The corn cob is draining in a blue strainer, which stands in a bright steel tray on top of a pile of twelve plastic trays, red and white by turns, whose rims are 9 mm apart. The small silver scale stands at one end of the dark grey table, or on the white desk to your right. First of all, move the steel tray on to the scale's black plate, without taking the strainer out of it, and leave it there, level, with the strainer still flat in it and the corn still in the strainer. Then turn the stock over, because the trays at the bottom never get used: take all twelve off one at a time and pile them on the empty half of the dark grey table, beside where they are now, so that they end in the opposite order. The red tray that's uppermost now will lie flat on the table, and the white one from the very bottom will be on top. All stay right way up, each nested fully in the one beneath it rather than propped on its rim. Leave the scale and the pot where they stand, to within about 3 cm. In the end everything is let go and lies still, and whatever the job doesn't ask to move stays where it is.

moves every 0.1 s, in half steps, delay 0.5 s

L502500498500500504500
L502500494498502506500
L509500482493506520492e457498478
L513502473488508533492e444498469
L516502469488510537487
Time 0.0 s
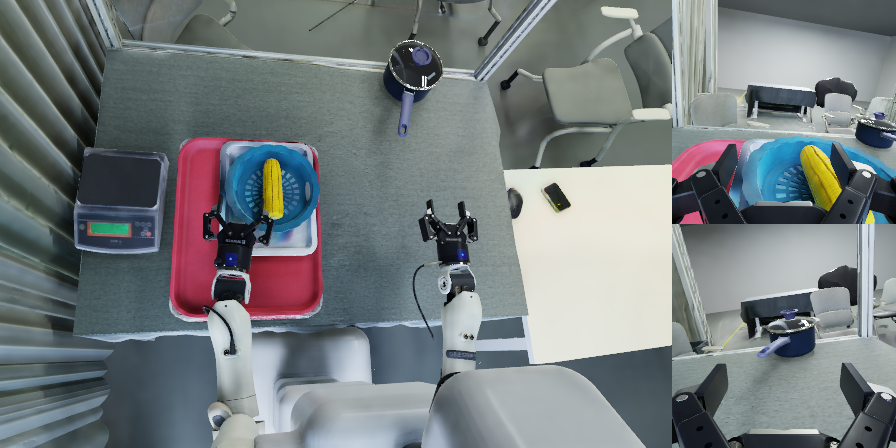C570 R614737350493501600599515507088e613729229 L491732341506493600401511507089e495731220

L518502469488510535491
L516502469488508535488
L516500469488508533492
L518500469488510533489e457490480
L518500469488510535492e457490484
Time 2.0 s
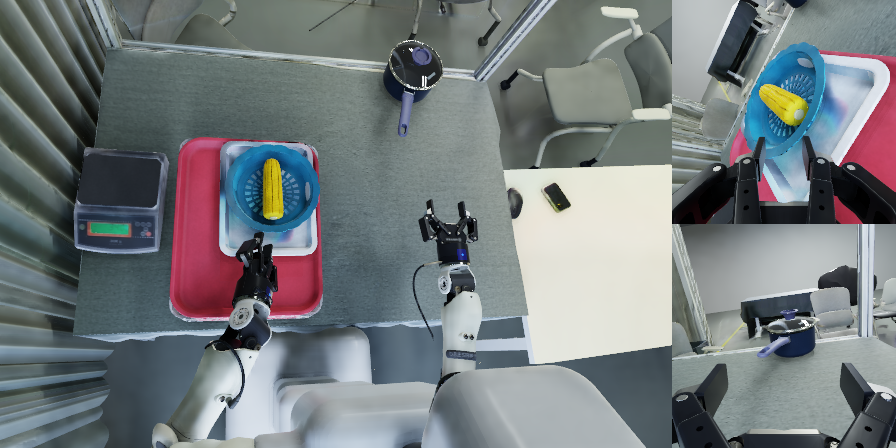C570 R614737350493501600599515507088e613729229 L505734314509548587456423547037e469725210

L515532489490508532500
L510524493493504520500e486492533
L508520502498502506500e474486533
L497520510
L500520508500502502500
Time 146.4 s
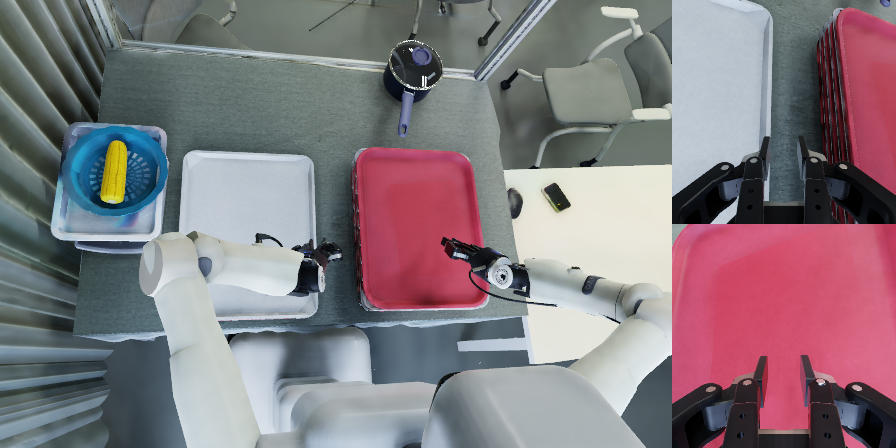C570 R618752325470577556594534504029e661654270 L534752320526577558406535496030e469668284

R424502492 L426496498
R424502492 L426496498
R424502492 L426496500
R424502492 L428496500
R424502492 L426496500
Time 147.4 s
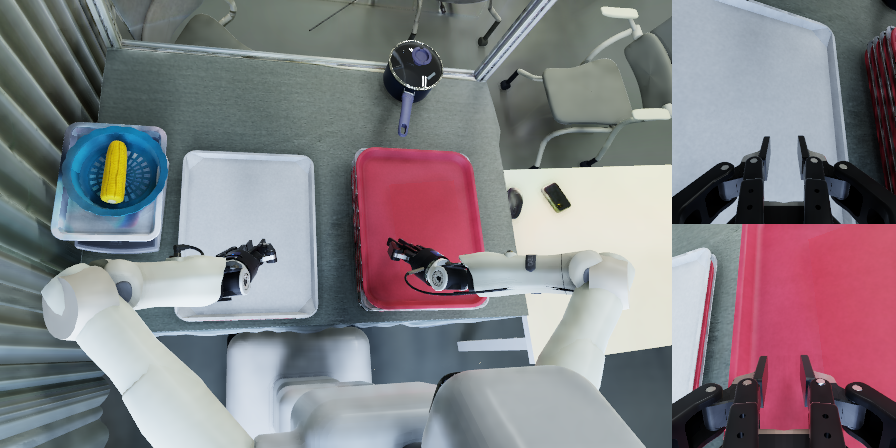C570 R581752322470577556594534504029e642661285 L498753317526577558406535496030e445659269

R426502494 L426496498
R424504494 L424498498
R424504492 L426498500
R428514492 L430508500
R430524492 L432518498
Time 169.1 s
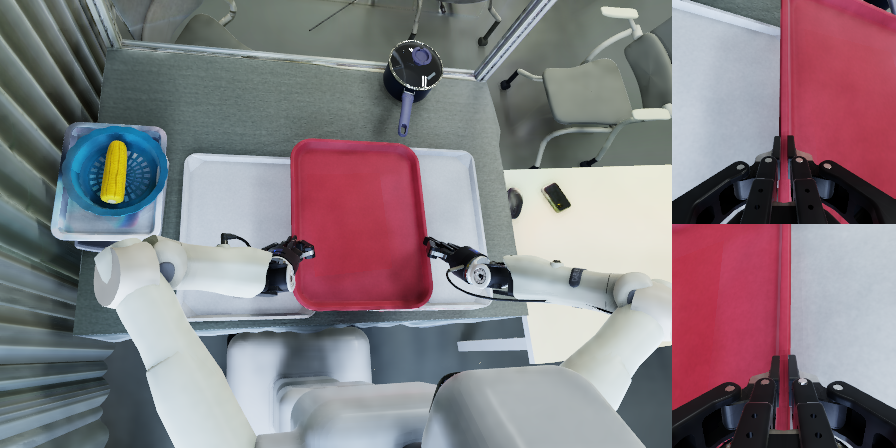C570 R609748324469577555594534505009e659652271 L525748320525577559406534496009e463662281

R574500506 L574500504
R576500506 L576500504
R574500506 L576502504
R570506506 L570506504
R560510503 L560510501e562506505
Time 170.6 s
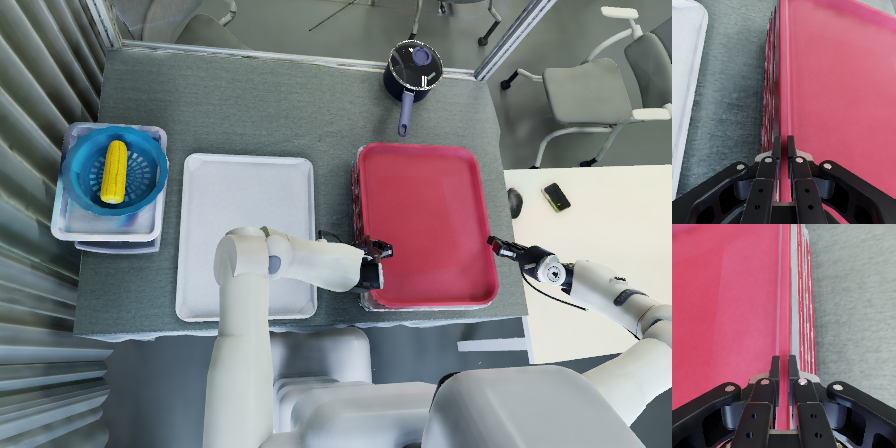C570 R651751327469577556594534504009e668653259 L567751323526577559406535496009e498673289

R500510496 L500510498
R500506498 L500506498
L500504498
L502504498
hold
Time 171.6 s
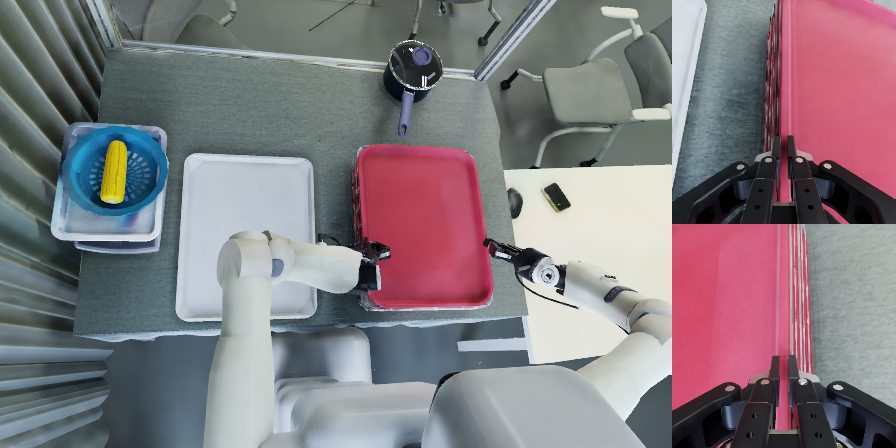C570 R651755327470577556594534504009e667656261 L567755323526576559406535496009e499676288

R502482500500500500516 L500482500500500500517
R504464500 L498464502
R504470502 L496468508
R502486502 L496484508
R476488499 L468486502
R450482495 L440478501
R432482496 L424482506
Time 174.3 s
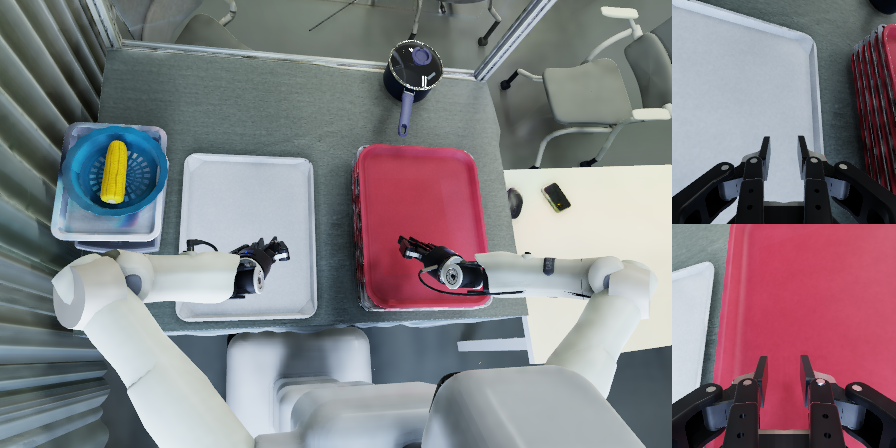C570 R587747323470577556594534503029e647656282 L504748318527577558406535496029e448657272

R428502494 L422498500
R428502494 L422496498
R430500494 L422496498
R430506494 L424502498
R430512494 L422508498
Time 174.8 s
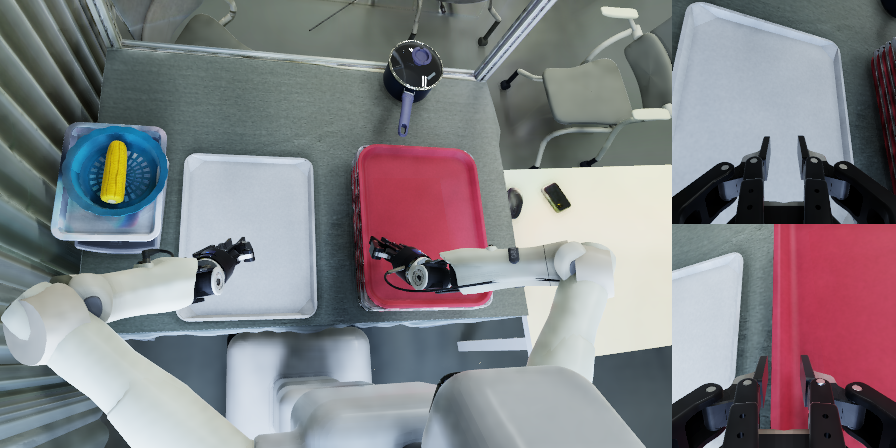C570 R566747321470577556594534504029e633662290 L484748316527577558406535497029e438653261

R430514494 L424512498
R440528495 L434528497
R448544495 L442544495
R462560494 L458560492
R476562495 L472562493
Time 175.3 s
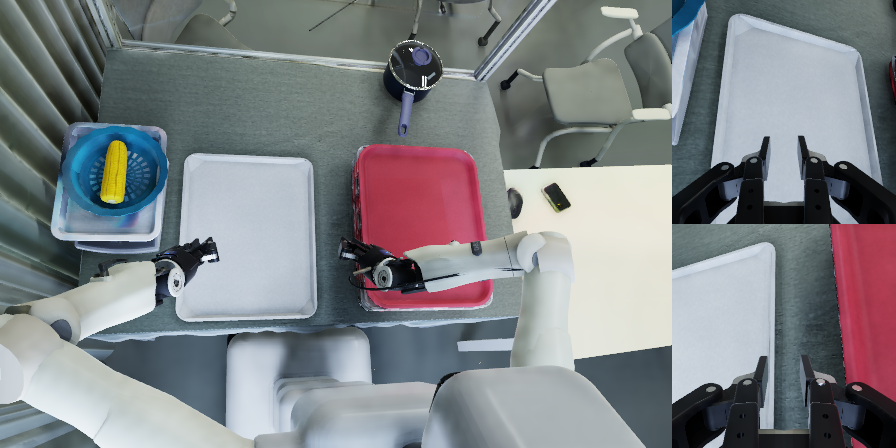C570 R550749320470577556594534504029e620667293 L468749316527576559407535497029e433652254

R492542496 L488542495
R498534498 L494534498
R502536500 L498534502
R502536496 L498534500
R502528498 L498526500
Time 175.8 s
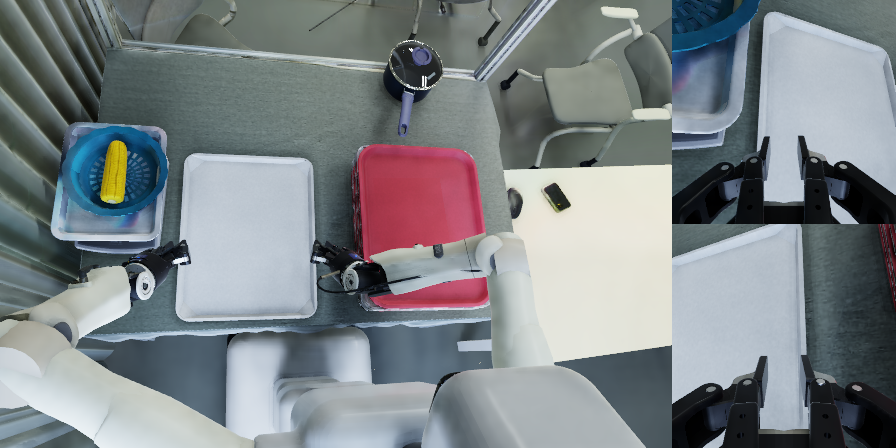C570 R538760319469577556594535504029e608676293 L455760315526576559406535496029e433658253

R502522500 L498520500
R502518500 L498516500
R502518500 L498514502
R502516500 L498514502
R504516500 L498514502
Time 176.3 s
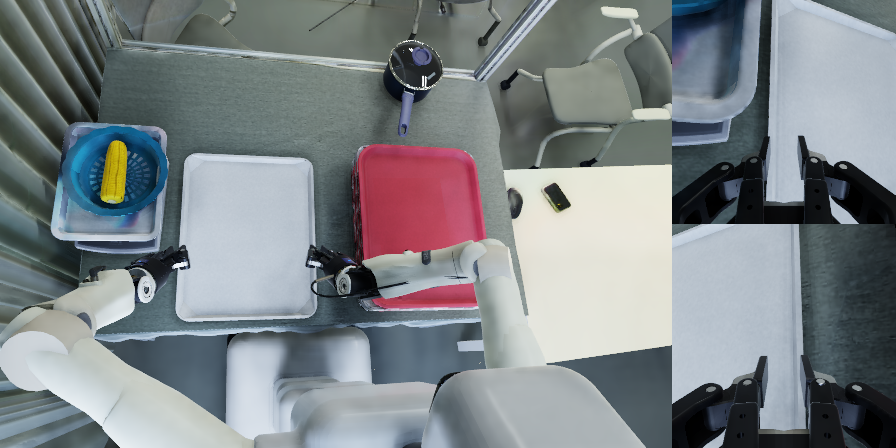C570 R537768319469577556594535504029e605682292 L455768315526577559406535496029e436665257

R502516500 L498512502
R502510500 L498506502
R502504498
hold
hold
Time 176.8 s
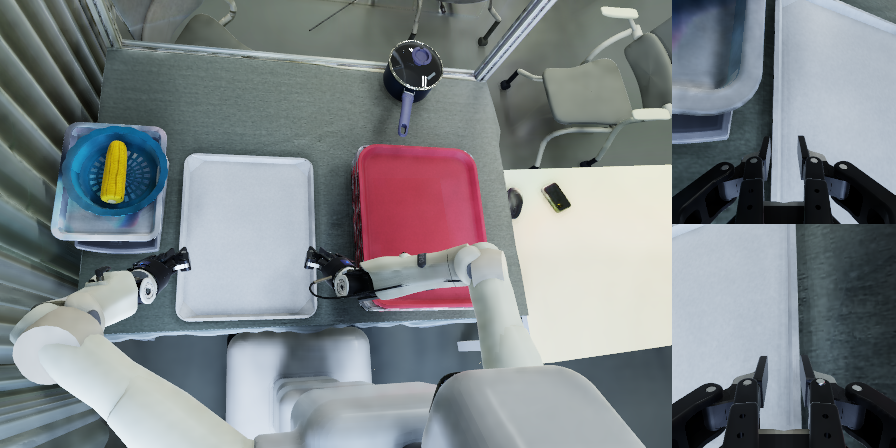C570 R537771319469577556594535504029e604684291 L454772315526577559406535496029e437668258

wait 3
R504512502 L500512502
R504524504 L500524502
R502524500500500500493 L502524498498502502492
R500518498500500500493 L500518498498502502492
R498510498500500500473 L502510500500500500473
R498504500500500500477 L502506498500500500477
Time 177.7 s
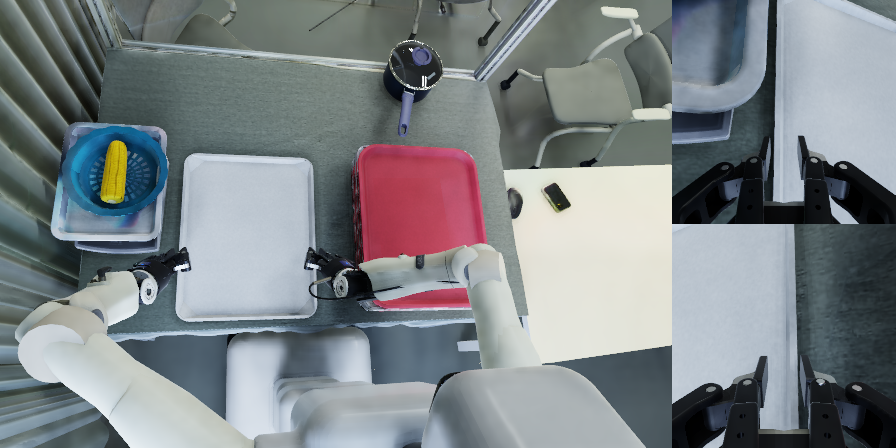C570 R538773319469577556594534504029e603686290 L454774315525576559406535496029e438670259

R498500500500500500489 L502502498500500500489
R500500500500500500493 L502502498500500500493
R500500500500500500493 L502500498498500500493
R500500500500500500493 L502500498498502500493
R500494500 L502494498
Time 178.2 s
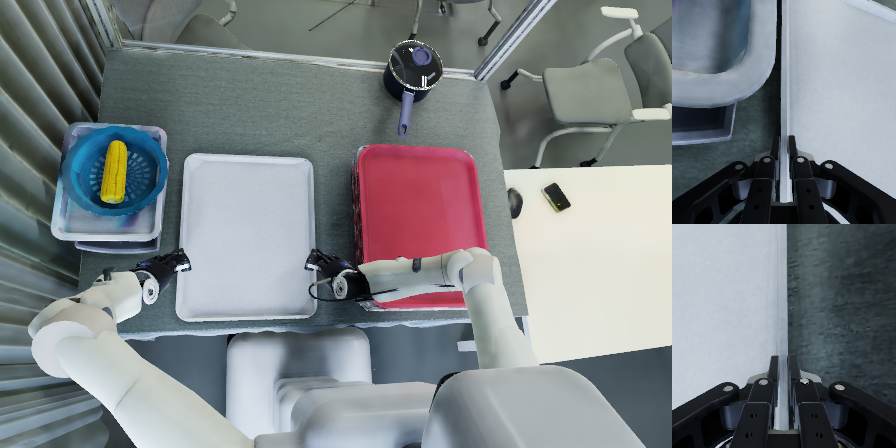C570 R538777319469577556594534504008e602688289 L454777315525577559406534496008e439673260

R500486500 L502486498
R498470502 L502470500
R498456506 L500458504
R498468508e516488505 L500470506
R498486506e510500501 L500488504
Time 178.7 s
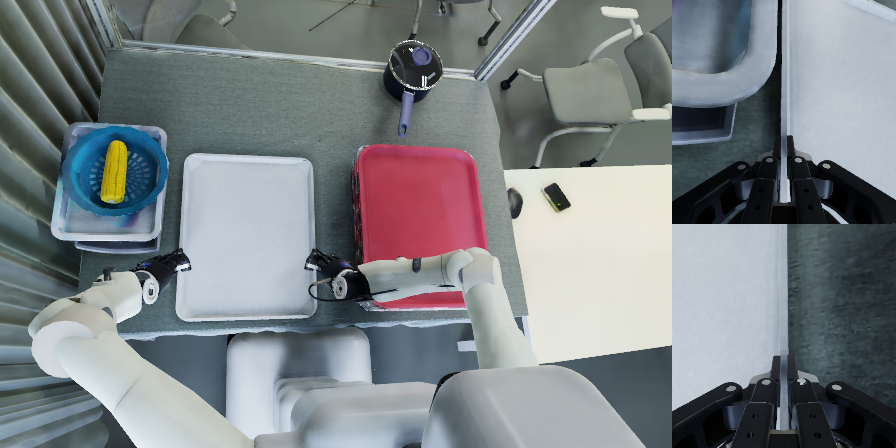C570 R538777319470577556594534504008e603688289 L454777315525577559406534496008e439672259

hold
hold
R498498502
R498498502
hold
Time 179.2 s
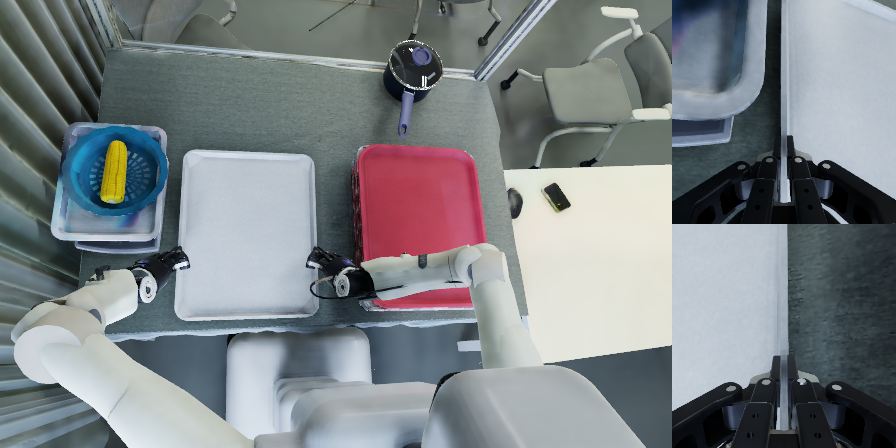C570 R538771319470577556594534504008e605685290 L454771315525577559406534496008e437667258

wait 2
R498496502 L502498500
R498494500 L502496500
R500466500 L502468500
R498438502 L502440500
R506412508 L510412507
R516398507 L520398507
R532414510 L536412510
R544436510 L545434512
R556460507e548446503 L560458509
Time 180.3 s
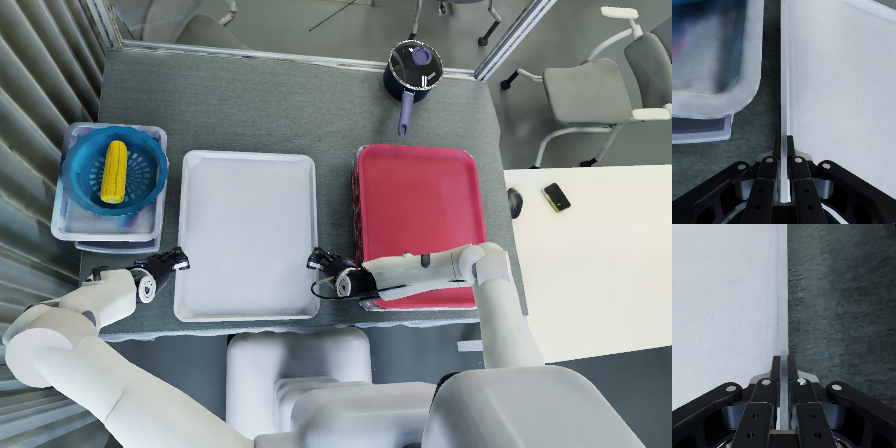C570 R538765318470578555594534504008e608681291 L454765314525578558406534496008e435662256

R564472507e550450497 L568472508
R572484510 L574484510
R574494508 L576492510
R574500506 L576496508
R574500504 L576498506
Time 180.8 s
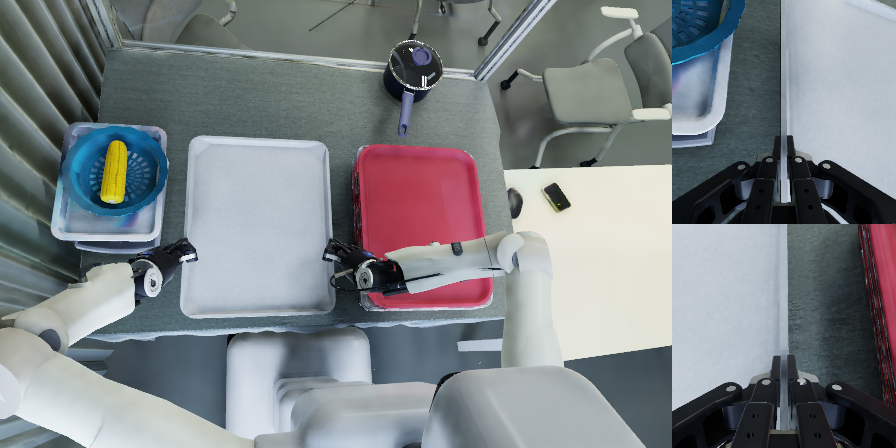C570 R547747319469577556594535504008e619669293 L463748315525578558406533496008e432651252

R574500504 L578498506
R574502504 L576500506
R574502504 L576500504
R574500504 L578500504
R574500504 L576498506
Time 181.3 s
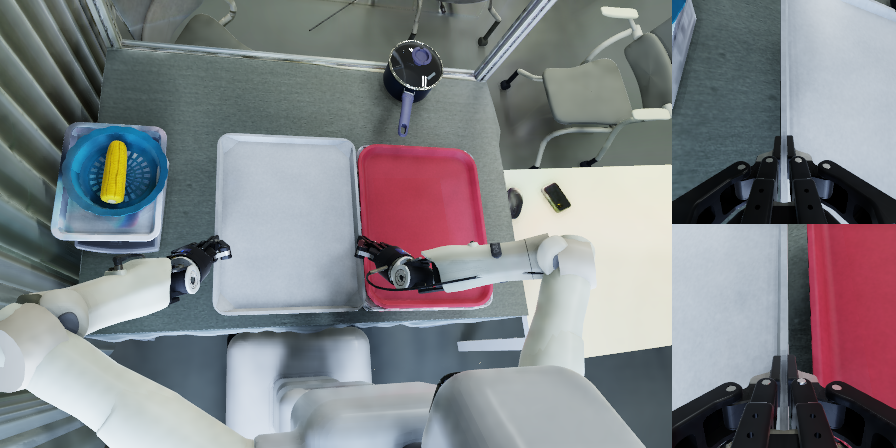C570 R565745321469577556594535505008e633661290 L481746317525577558406534496008e437650259

R574500504 L576498506e534524534
R574500504 L578500504e538526534
R574500504 L576500504
R574500506 L576500504
R576500508 L578500506
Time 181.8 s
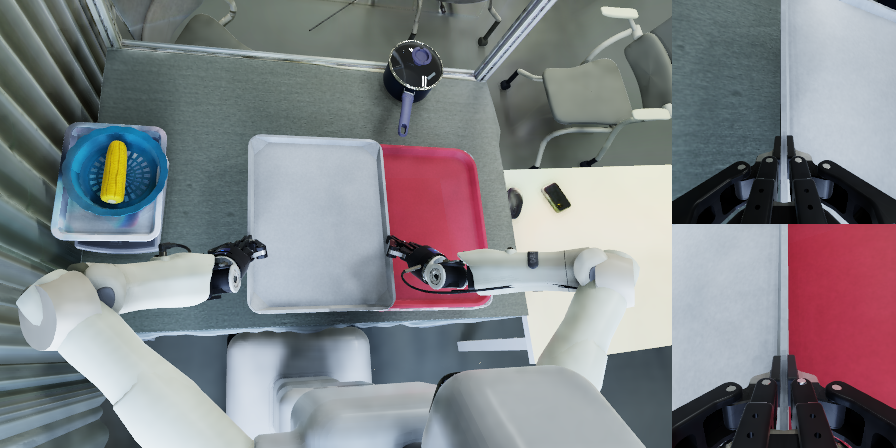C570 R583745322469577556594535505008e646656283 L499746318525577558406534496008e446654269

R574500506 L576500506
R574498506 L576498504
R574498506 L578498504
R574500506 L576500506
R574500506 L576500504
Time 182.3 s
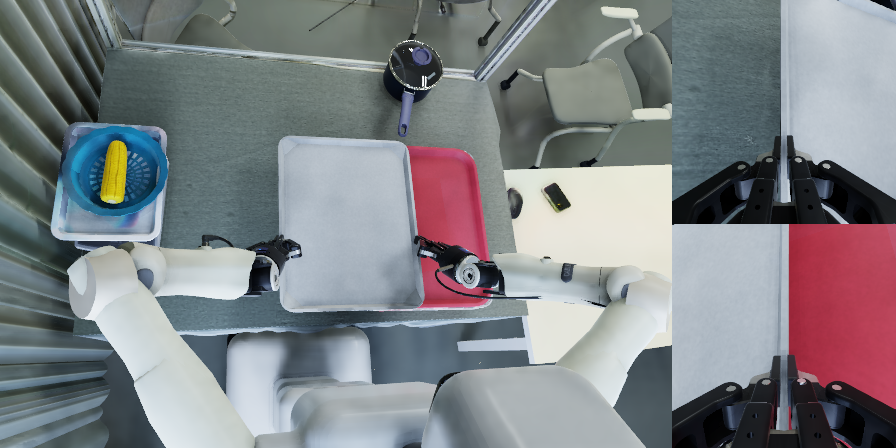C570 R602746323469577556594535505008e657652274 L518746319525577558406534496008e456659278

R574500504 L576500504
R574500504 L576500504
R574500506 L576500504
R574500506 L576500504
R572500506 L574500504
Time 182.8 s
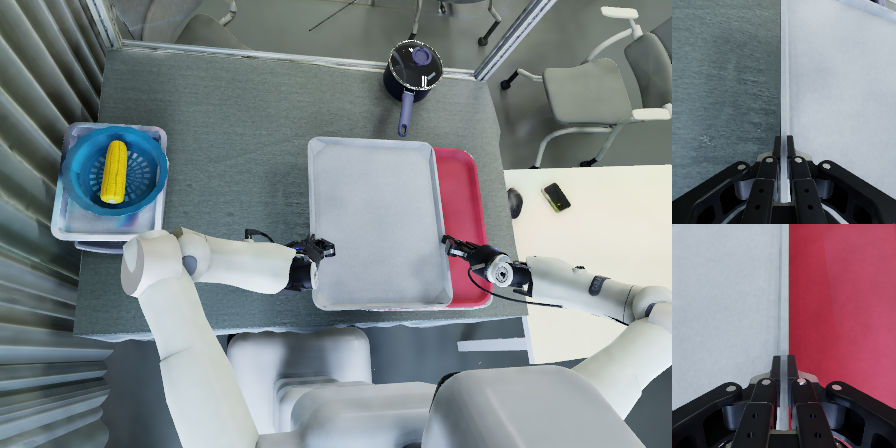C570 R620746325469577556594535505008e664650265 L536746321525577558406534496008e470663285

R568504504 L570504502
R560510503 L562508501
R550512501 L552510499
R540510500 L542508498
R522506497e502506496 L524504497e522508499
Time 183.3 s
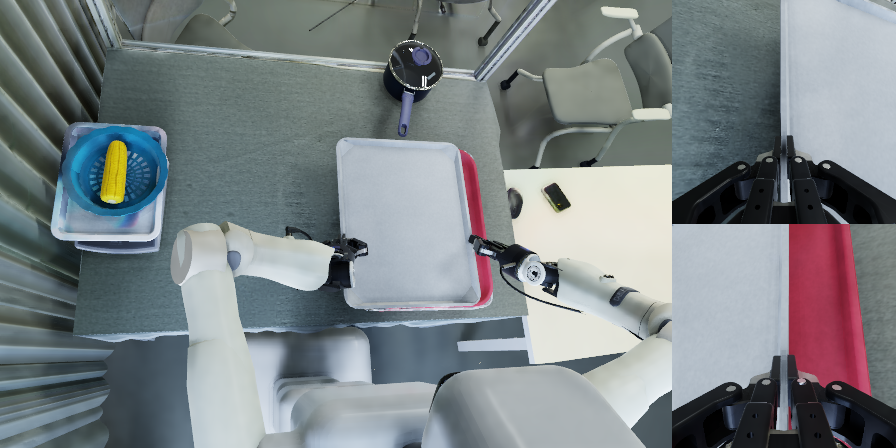C570 R639745326469577556594534505008e668650259 L555746322525577559406534496008e485668289

R516506497 L518504497e516504499
R510512499 L512510499
R504520498 L506516498
R500520498 L502518498
R500518498 L502516498
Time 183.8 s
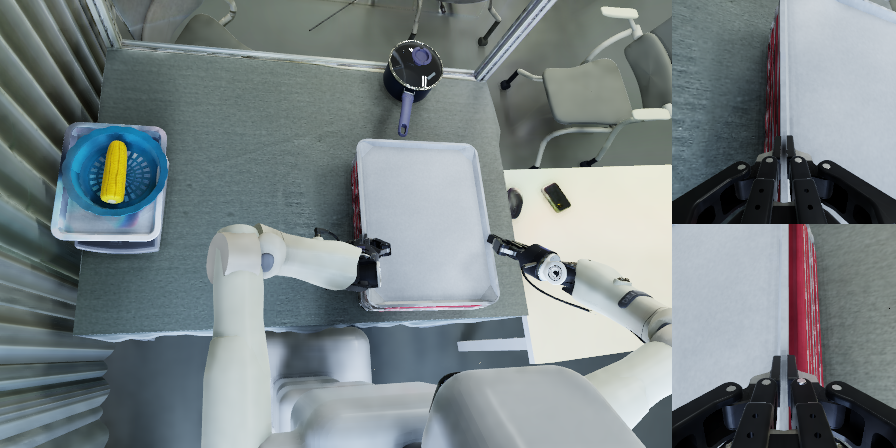C570 R650747327469577556594534504008e669652257 L566747323526577559406534496008e496671289

R500518498 L502516500
R500518500 L502516500
R500516498 L502514498
R500510498 L502508498
R500504498 L502504498
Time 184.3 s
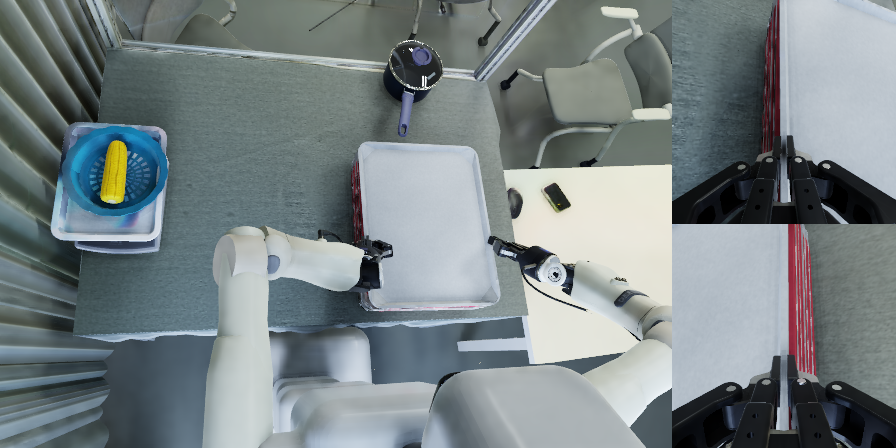C570 R651750327469577556594534504008e668653259 L567751322526577559406534496008e498672289

L502502498
L502502498
L502502498
hold
hold
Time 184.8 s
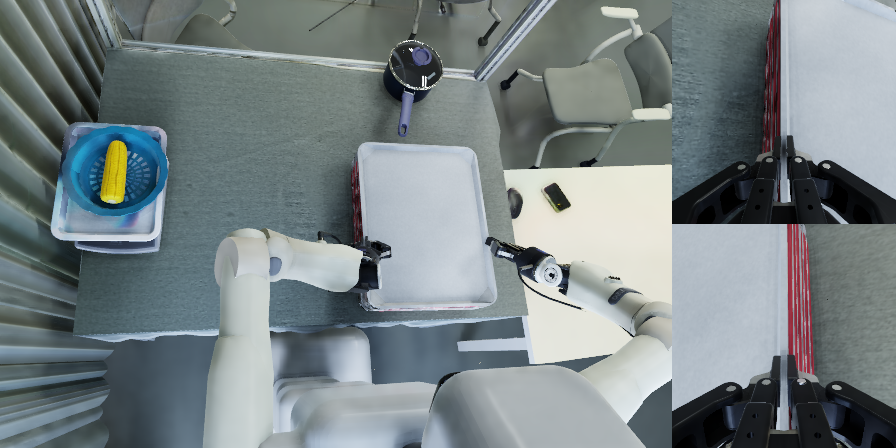C570 R651753327469577556594534504008e667655260 L567753323526577559406534496008e499674288

R500502498500498500523 L500502498500498500523
R500502498500498500523 L500502498500498500523
R502502498500500500517 L500500500500500500517
hold
L498498504
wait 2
R500478500 L498478502
R500456500 L498456502
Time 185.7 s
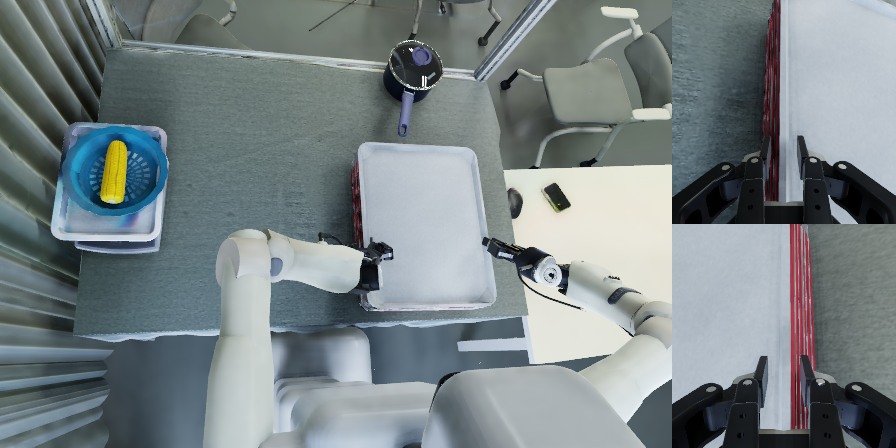C570 R650753327469577556594535505029e667655260 L567753322526577558406534496029e499674288

R508436502502500500511 L478444501500500500511
R516428497502500500511 L456444498500500500511
R516442497502502500521 L452460497500498500522
R512462501504502500516 L464476496500500500517
R508474498502500500509 L472486495500500500510e480468501
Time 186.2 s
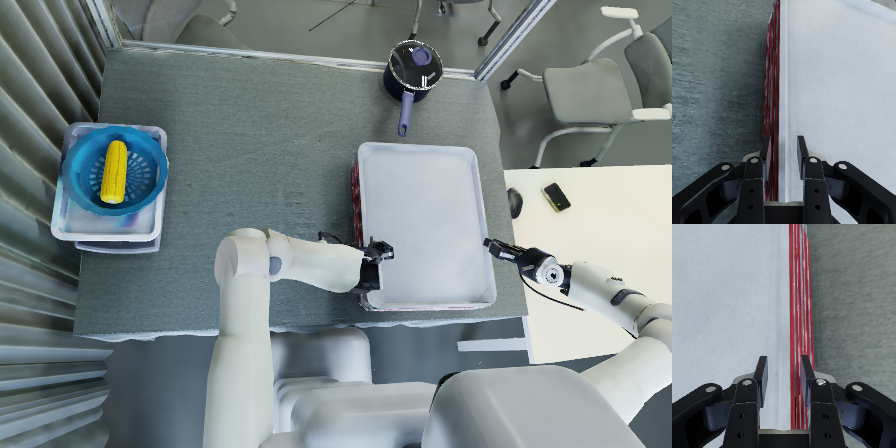C570 R651749326469578555594534504029e669653257 L567749322525577559406534496029e497672289

R506480496 L476488497e488468501
R504484498 L480488499
R504488498 L484492497
R504488498 L486496495
R502488498 L486496495
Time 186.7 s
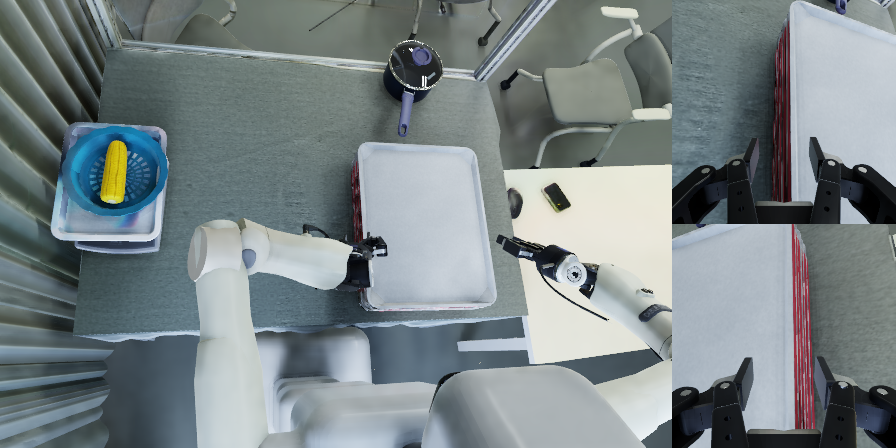C570 R654738324470578555594534504054e673648248 L558740321526577559406535495054e488664290

R502488498 L486494495
R502490500 L486494497e494480500
R500494502 L492498498e500484500
R500496502
L500502496
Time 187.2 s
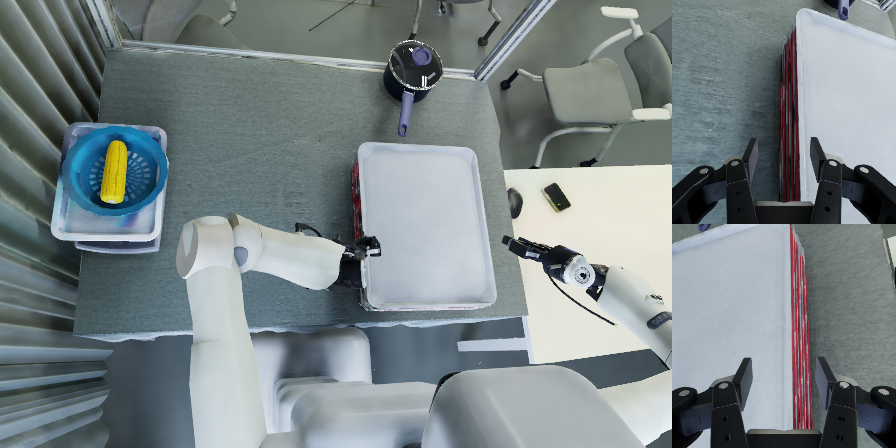C570 R656735323470577556594534504054e674648245 L554738321525577559406534496054e485660290

L500502496
L500502496
hold
hold
hold
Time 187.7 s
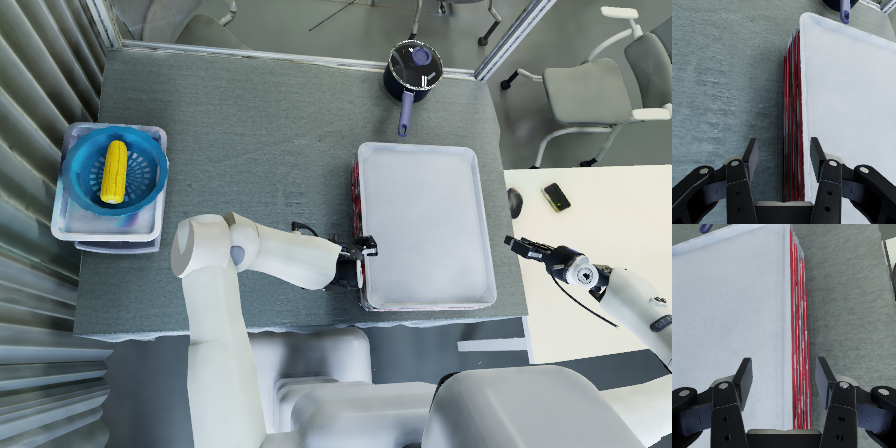C570 R656734323470577556594534504054e674648243 L552737321525577559406534496054e484658289

hold
hold
hold
hold
hold
hold
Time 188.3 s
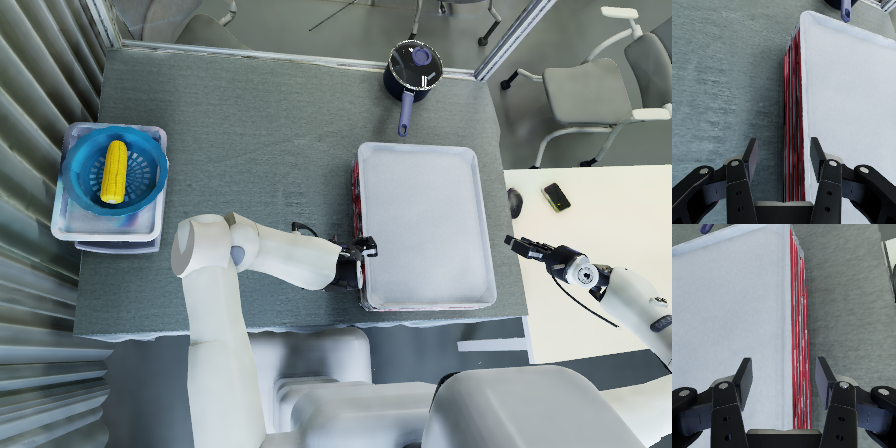C570 R656734323470577556594534504054e674648243 L552737320525577559406534496054e484658289

hold
hold
hold
hold
hold
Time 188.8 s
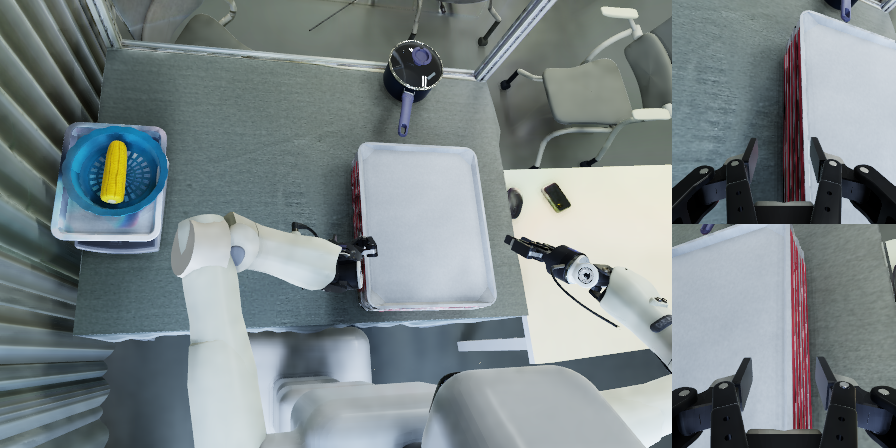C570 R656734323470577556594534504054e674648243 L552737320525577559406534496054e484658289

done
